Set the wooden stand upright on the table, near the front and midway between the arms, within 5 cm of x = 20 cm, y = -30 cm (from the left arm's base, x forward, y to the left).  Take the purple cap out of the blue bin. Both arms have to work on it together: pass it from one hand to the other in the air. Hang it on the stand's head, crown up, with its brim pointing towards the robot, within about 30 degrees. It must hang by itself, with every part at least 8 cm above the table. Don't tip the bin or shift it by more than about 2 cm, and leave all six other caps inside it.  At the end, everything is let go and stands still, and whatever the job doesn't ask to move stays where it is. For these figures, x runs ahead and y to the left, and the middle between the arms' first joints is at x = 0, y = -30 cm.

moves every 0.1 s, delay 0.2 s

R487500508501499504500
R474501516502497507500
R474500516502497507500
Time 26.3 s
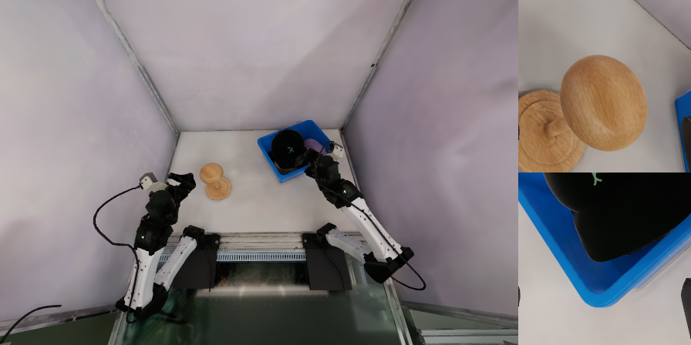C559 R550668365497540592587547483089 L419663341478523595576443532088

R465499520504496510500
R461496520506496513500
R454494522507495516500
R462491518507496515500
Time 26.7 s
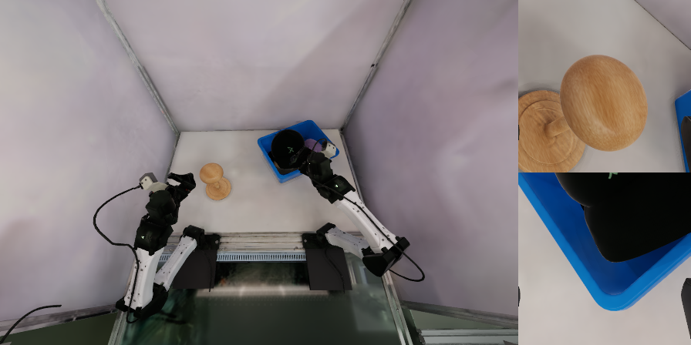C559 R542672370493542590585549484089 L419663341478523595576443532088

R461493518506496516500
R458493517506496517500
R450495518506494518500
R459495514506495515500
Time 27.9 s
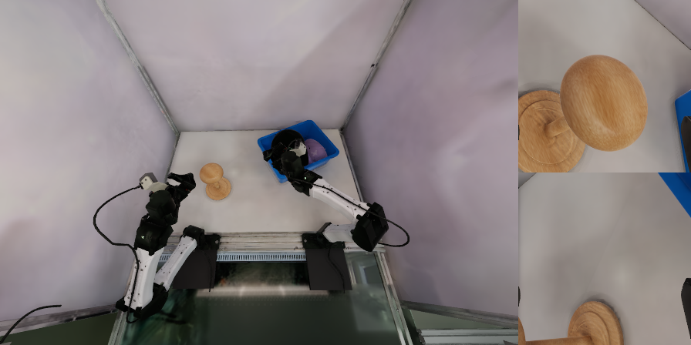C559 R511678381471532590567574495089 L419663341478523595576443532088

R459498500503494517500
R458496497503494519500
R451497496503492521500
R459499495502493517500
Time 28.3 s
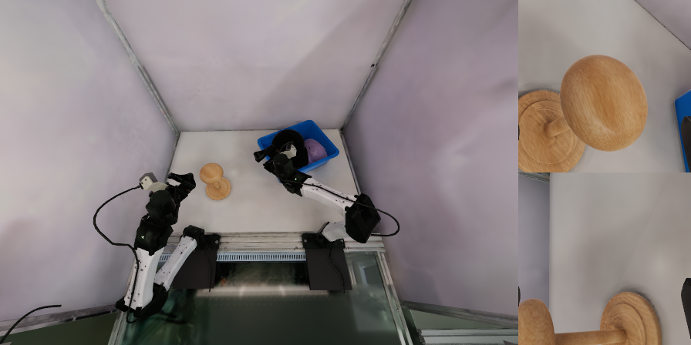C559 R499682382463528588558582498089 L419663341478523595576443532088

R460500492502493517500
R459497490502493519500
R453498487502492521500
R463498489502493517500
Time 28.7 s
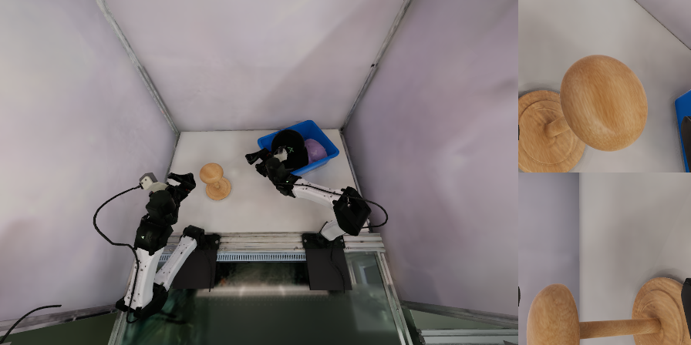C559 R487686380454523585546589501089 L419663341478523595576443532088

R465500486501493518500
R465498483501492520500
R460499480501491522500
R458504474499489521500
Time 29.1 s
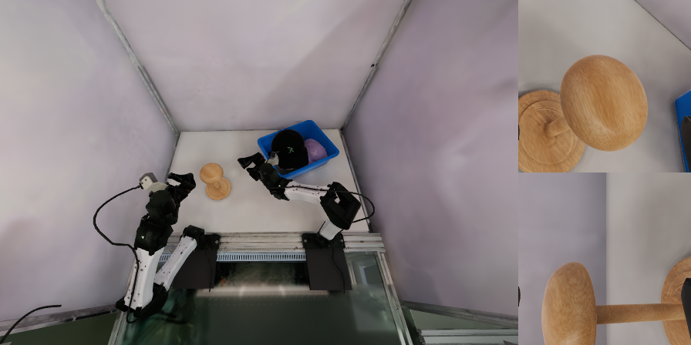C559 R478690378447520583536593501089 L419663341478523595576443532088

R463503473499489521500
R469496475499491520500
R474492478500492519500
R481489484501494515500
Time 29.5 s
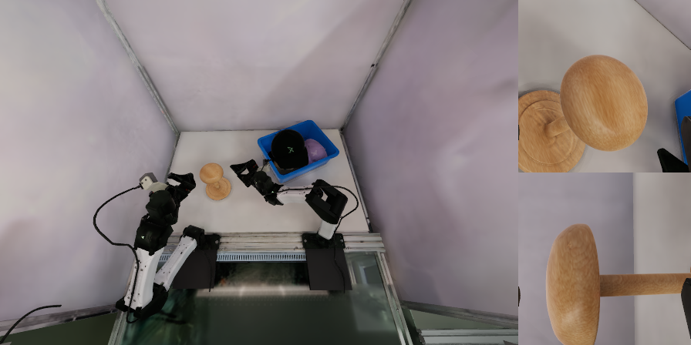C559 R467697371438515577523597500089 L419663341478523595576443532088

R485489485501494513500
R488492486501495512500
R488494485500495511500
R488497484500495509500
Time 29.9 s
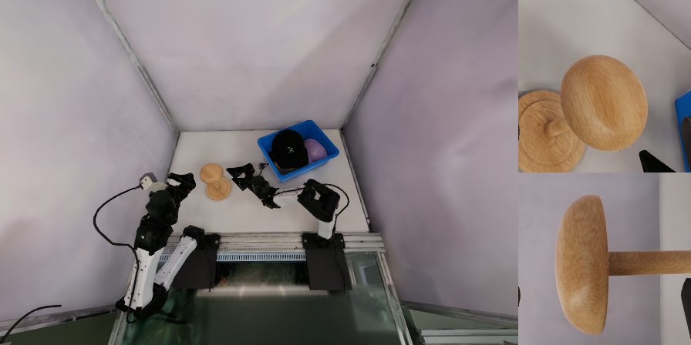C559 R462698368434509574513599499089 L419663341478523595576443532088

R489496485500495508500
R490495486500495508500
R490495486500495508500
R491497487500495507500
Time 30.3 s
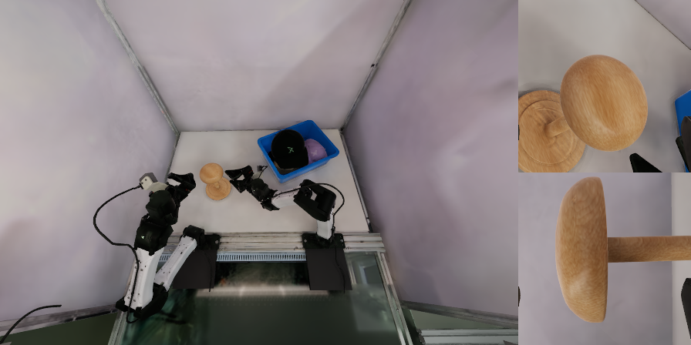C559 R460699365431507572507600498089 L419663341478523595576443532088

R492496488500496506500
R494495490501497505500
R495493491501497505500
R496494492501497504500
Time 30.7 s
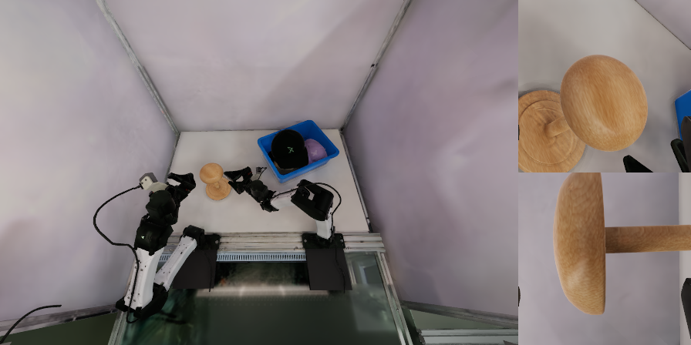C559 R459699364430505571505600497089 L419663341478523595576443532088

R496495493501498504500
R496496493501498503500
R497496493501498503500
R498497495
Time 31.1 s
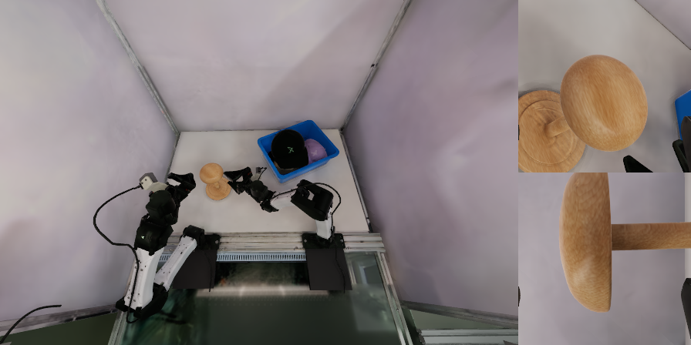C559 R458699363429504571503600498089 L419663341478523595576443532088

R499497498
hold
hold
hold
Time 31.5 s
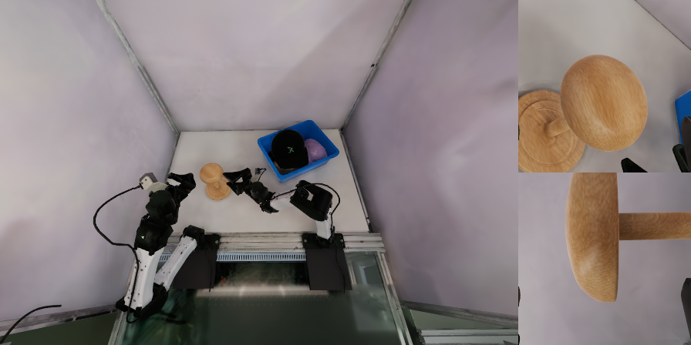C559 R458698362428502570501600498089 L419663341478523595576443532088

hold
R488499503500500499487
R477498506500500499487
R477496506500500500491
R474493508
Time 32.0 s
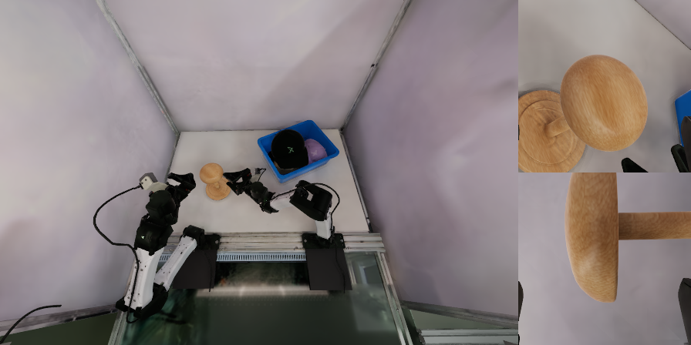C559 R456699362428502569501600498076 L419663341478523595576443532088

R478493509
R477494510
R482496509
R485498507499502498500
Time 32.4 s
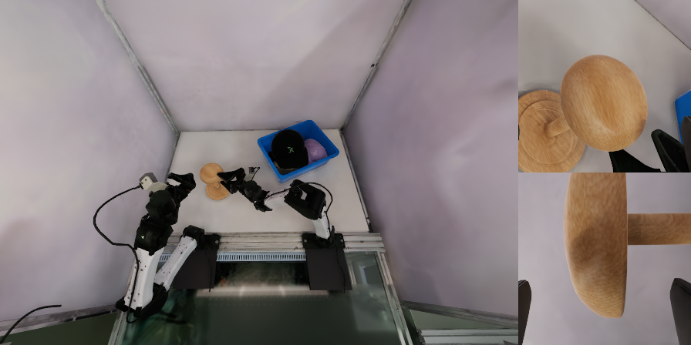C559 R448697363427500568499600499076 L419663341478523595576443532088

R487498507499502498500
R488497508499502498500
R488496508499503498500
R489497508499503498500
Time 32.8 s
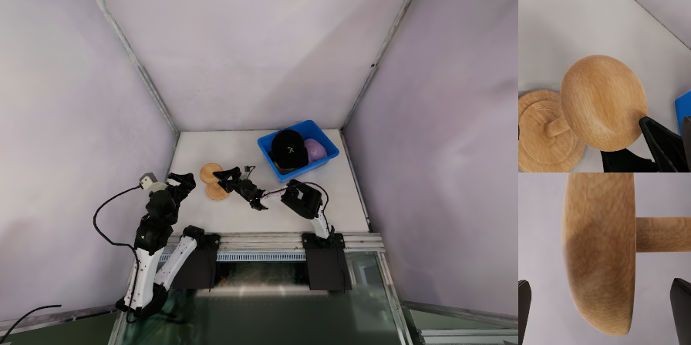C559 R444697363426501567500600499076 L419663341478523595576443532088

R489497507499503499500
R491498507500503499500
R494498507500503499500
R497497507500503499500
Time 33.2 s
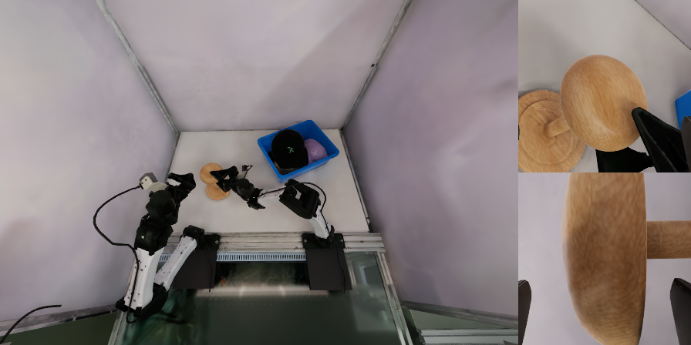C559 R441697364426501567500600498076 L419663341478523595576443532088

R498495507500503499500
R498494506500503499500
R499494506500503499500
R499494506500503499500
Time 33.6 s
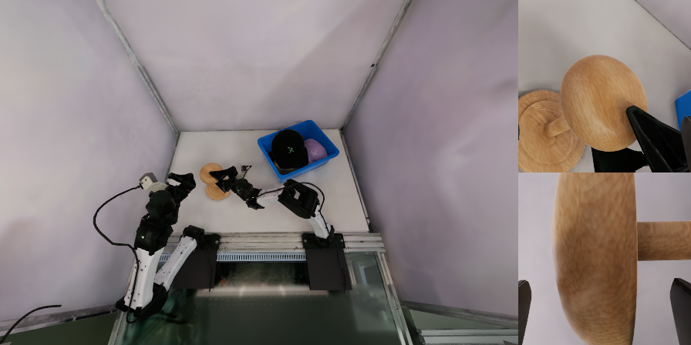C559 R440697364426502567501600498076 L419663341478523595576443532088

R499495505
R500496504
R501498502
hold
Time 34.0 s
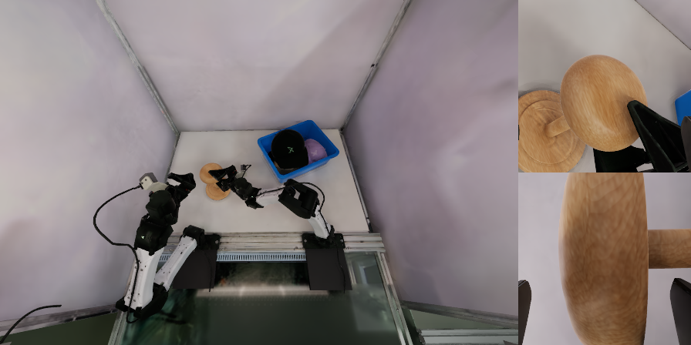C559 R440696365427502569501600498076 L419663341478523595576443532088

R501498500
R500497500
R500497500
R500497500
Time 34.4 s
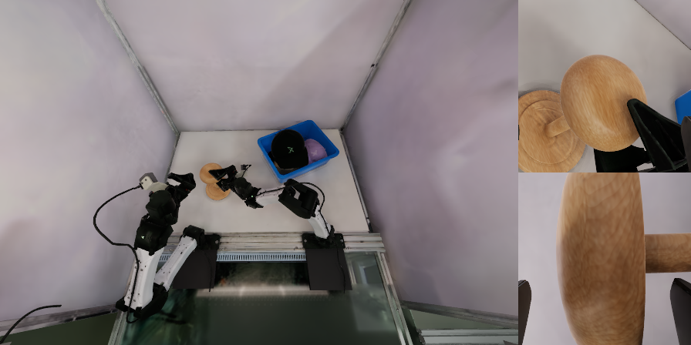C559 R440697365428503569502600498076 L419663341478523595576443532088

R500497500
R500497500
R500497500
R500497500
R500497500500500501460
R500497500500500501460
R500497500500500501460
R500499500500500500461
R501500499500500500464
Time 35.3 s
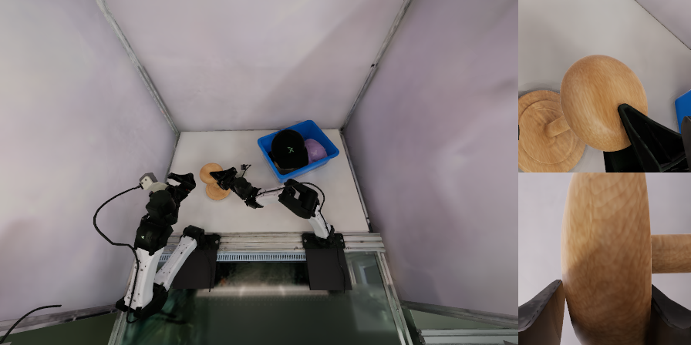C559 R440696366428502569502600498037 L419663341478523595576443532088

R501500499500500500464
R501500499500500500464
R501500499
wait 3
R501487499
R501473500
R501462500
R500453500
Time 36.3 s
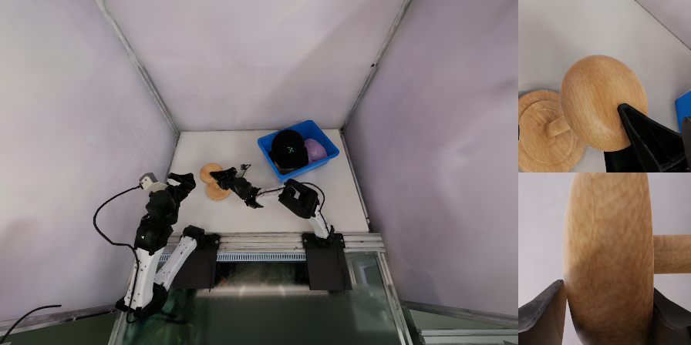C559 R440696365428503569502600498037 L419663341478523595576443532088

R511453495502500503490
R522454490503501506490
R533456486504503509490
R539458484505505511490
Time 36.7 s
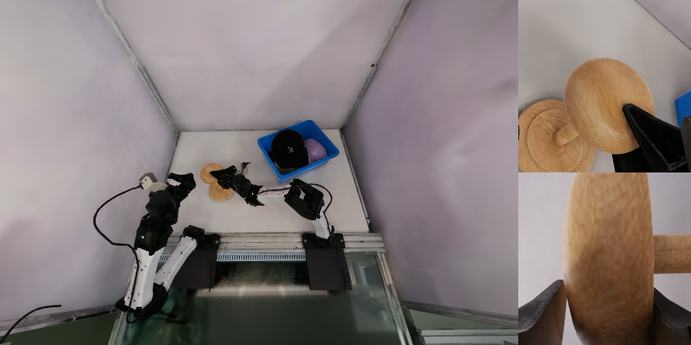C559 R442694364429512569512599494037 L419663341478523595576443532088

R540459484505507512490
R540460485506509513490
R541461486506510514490
R543462487507511514490
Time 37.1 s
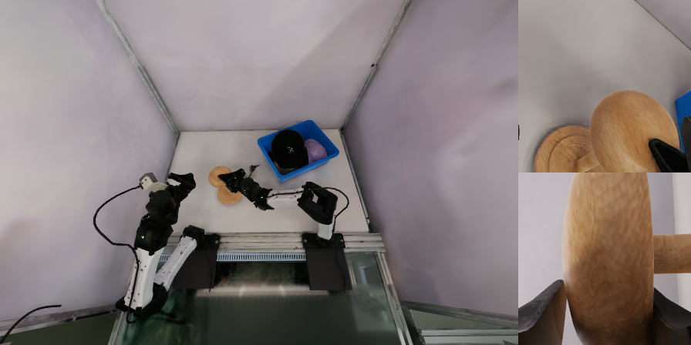C559 R453694359431515571514599493037 L419663341478523595576443532088

R545463487507512515490
R546464488507512515490
R534463493506510515490
R533464494506511514490
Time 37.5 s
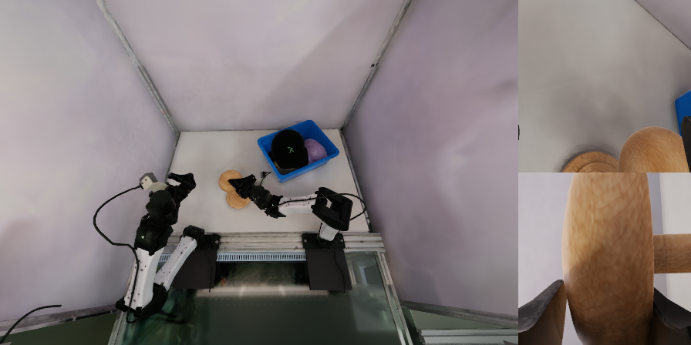C559 R468694352437514577514599494037 L419663341478523595576443532088

R535465492506511514490
R531466493505510514490
R535466491505510514490
R537468492505511514490
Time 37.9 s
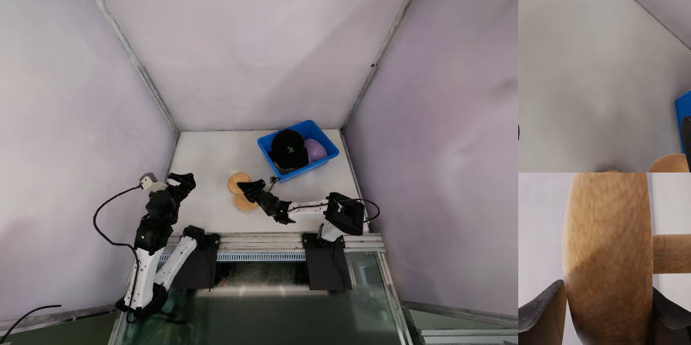C559 R477693349442513581514599495036 L419663341478523595576443532088

R532472493504510513490
R535477492504510513490
R534480493504511513490
R529483494503509512490
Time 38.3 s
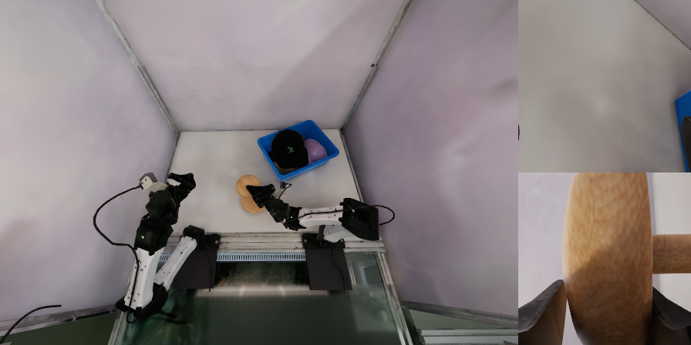C559 R487692345447510584512599496036 L419663341478523595576443532088

R525487496503508513490
R518487500503507514490
R514489500503506513490
R511493501502505512490
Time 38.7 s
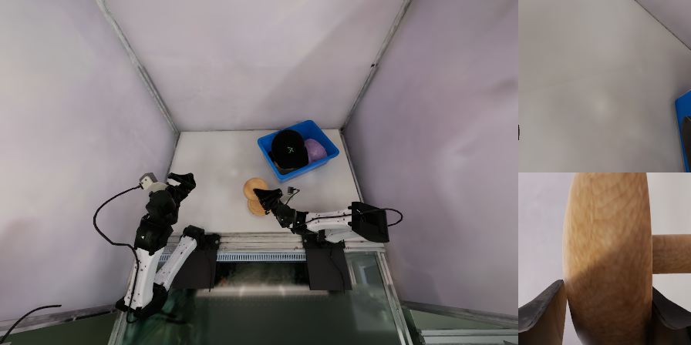C559 R495694342452508587512599497036 L419663341478523595576443532088

R509495501502504510490
R507498502502503509490
R505498502501503508490
R504500502501503507490
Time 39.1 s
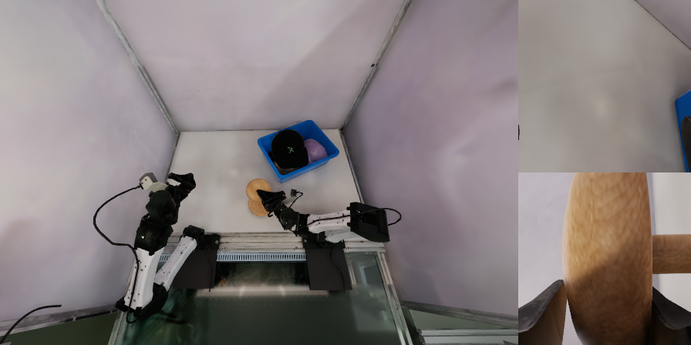C559 R498695341454505588508600498036 L419663341478523595576443532088

R503502501501502506490
R503505501501502505490
R503507500500501504490
R502507499
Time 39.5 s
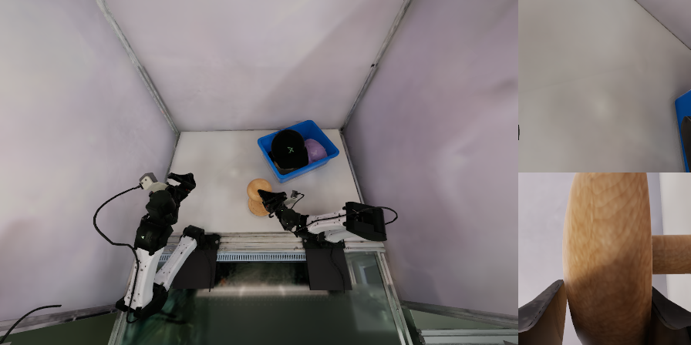C559 R499695341455503589504600499036 L419663341478523595576443532088

R501506499
R500506499
R500505499
R500506499
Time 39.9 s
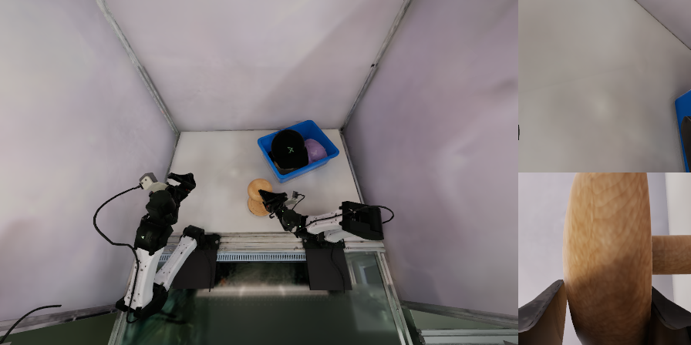C559 R500696342456501590501600499036 L419663341478523595576443532088

R500506499500500500540
R500505499500500500540
R499505499500499500540
R500505500499500499509
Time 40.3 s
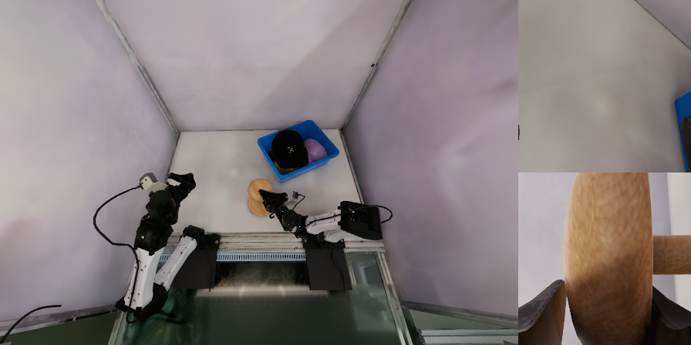C559 R500696341456500590500600500071 L419663341478523595576443532088

R501505500
R500504501
R500504500
R500504500
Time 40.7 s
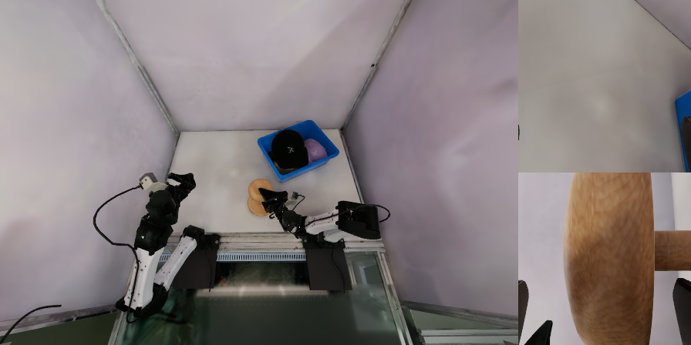C559 R500696341456500590499600500079 L419663341478523595576443532088

R500504500
R500502500
hold
hold
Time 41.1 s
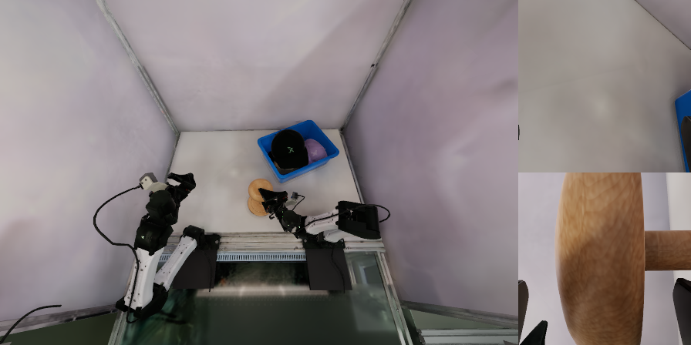C559 R500697341456501590500600499079 L419663341478523595576443532088

hold
R500497500
R500498500
R500498501
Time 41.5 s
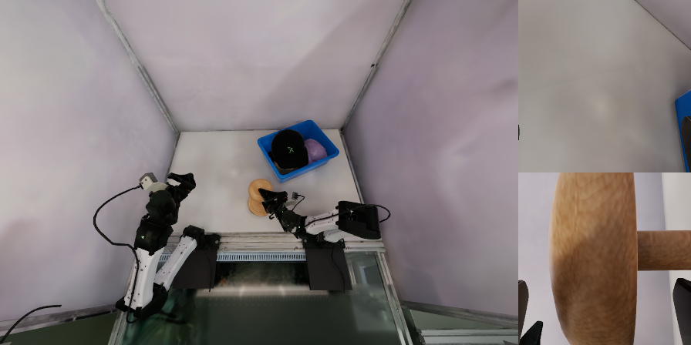C559 R500698341456502590501600499079 L419663341478523595576443532088

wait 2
R509498504503503496500
R518497507505507493500
R529496514507512488500
R538500521508516485500
R542503528507519482500
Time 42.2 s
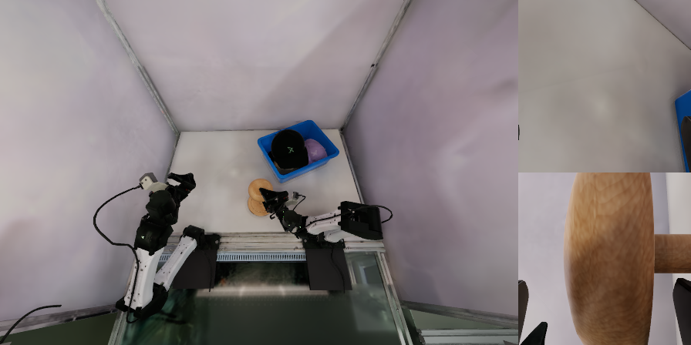C559 R503695342458499591502600502079 L419663341478523595576443532088

R544506533506521481500
R534505526504517485500
R534505526503515485500
R535504526503515485500
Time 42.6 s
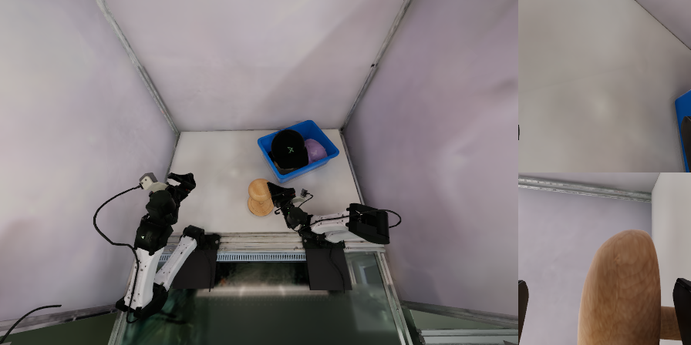C559 R514693350476496597514599507079 L419663341478523595576443532088

R534503526502514486500
R536503526502513484500
R536502524501512482500
R536501523500511482500
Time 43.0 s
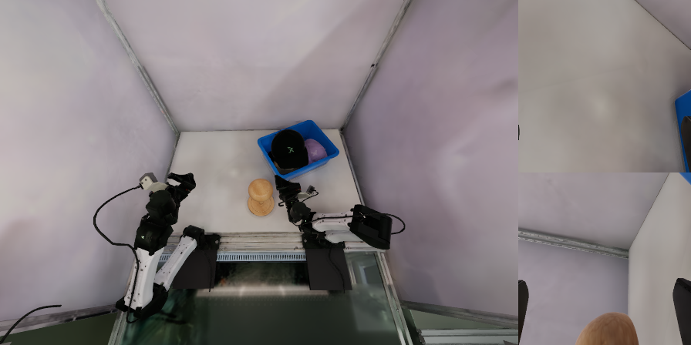C559 R522692357489495599523597507079 L419663341478523595576443532088

R535502523498509479491
R532504523497507476491
R524504520496504478493
R522502522494503477500
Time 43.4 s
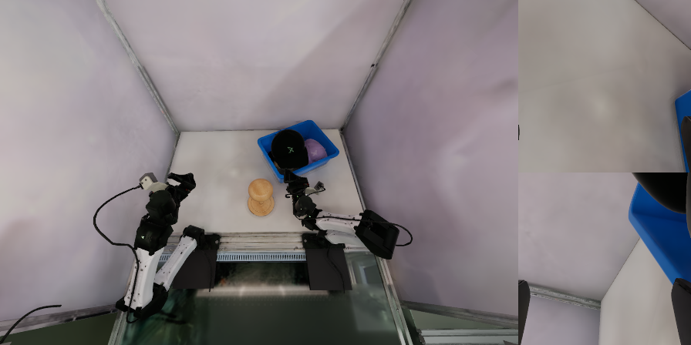C559 R537690366506494600537593503071 L419663341478523595576443532088

R522499524491503476500
R515497520493502481500
R517499522489502480500
R517504523486501479500
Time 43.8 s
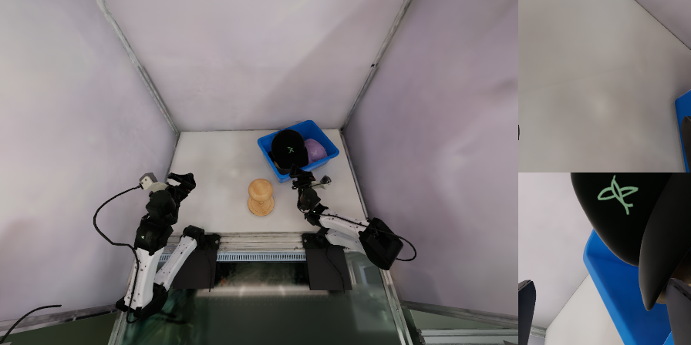C559 R546690372513497599551586496071 L419663341478523595576443532088

R521503528482502479500
R524502530480503481500
R521507528476502482500
R520511527474502484500
